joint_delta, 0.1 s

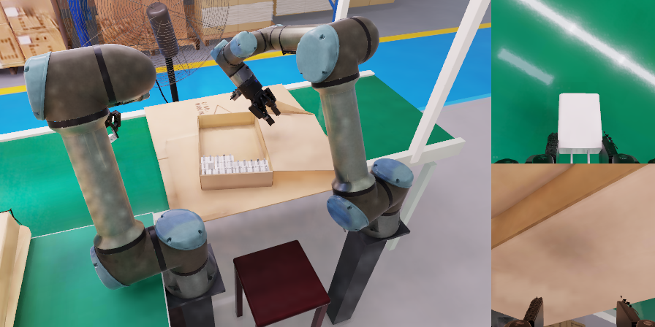R joints 107 -64 83 -68 -109 160, 429 -121 164, -49 -50 -71, 72 -70 0, 60. L joints 95 -69 103 -133 -98 -204, 598 464 90, 15 -12 -98, 49 -85 18, 33. Camera -547 330 906, 70 -24 -67, -32 -95 1

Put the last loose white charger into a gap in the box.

R500500500500500500501 L477473527515458431467
